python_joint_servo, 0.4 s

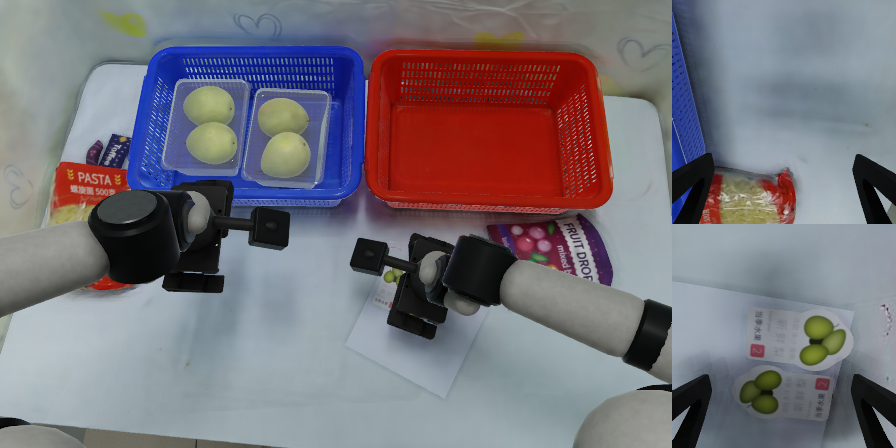R joints -29 52 -66 -127 14 62 -23, 300 -73 32, 4 25 -97, 97 -26 -2, 89. L joints -55 73 -74 -141 -8 59 -57, 312 188 166, 3 2 -100, -100 -1 -3, 89. Camera 88 -14 826, 37 6 -93, 5 -100 -5
right.servo_j([-0.500, 0.906, -1.153, -2.222, 0.237, 1.090, -0.396])
right.gripper.move(0.089)
left.servo_j([-0.959, 1.281, -1.297, -2.468, -0.132, 1.021, -1.003])
left.gripper.move(0.089)

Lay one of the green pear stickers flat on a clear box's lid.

right.servo_j([-0.501, 0.903, -1.154, -2.216, 0.228, 1.100, -0.389])
